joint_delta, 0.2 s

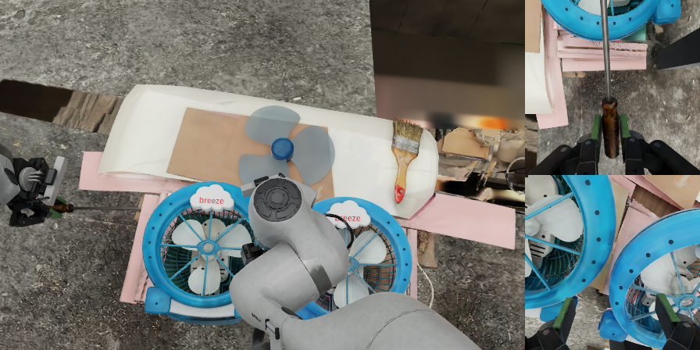R joints 17 -6 21 -145 -2 140 15, 369 -9 211, 6 -4 -100, 44 -89 6, 86. L joints 17 -15 12 -140 -14 117 128, 383 431 284, 0 -30 -95, -100 0 0, 19. Camera 78 -7 1261, 39 5 -92, 12 -99 0

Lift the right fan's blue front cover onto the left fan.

R488446469432512545438500 L500500500500500500500481
